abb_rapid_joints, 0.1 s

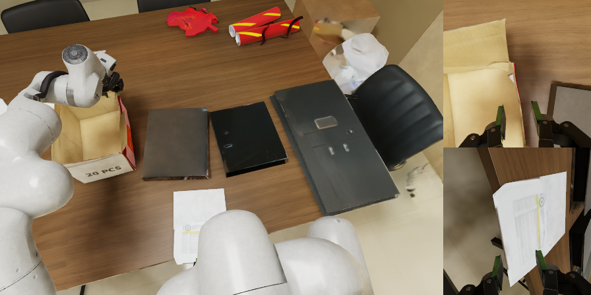R joints 78 30 13 -146 -78 128 87, 120 19 55, 69 -14 -71, 69 -14 71, 50. L joints 9 54 -20 -70 29 141 -23, 845 231 227, 37 3 -93, 7 -100 0, 41. Camera 53 -45 1070, 45 -11 -88, -24 -97 0
T_ROB_R: MoveAbsJ [77.5,29.9,12.5,-146.2,-77.8,128.0,87.3], vmax, fine, tool0;
T_ROB_R: g_MoveTo 50.0;
T_ROB_L: MoveAbsJ [8.7,53.6,-20.4,-69.6,29.2,140.6,-23.2], vmax, fine, tool0;
T_ROB_L: g_MoveTo 40.6;

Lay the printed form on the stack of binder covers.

T_ROB_R: MoveAbsJ [77.7,31.1,12.1,-145.7,-78.8,128.3,88.0], vmax, fine, tool0;
T_ROB_R: g_MoveTo 50.2;
T_ROB_L: g_MoveTo 40.4;
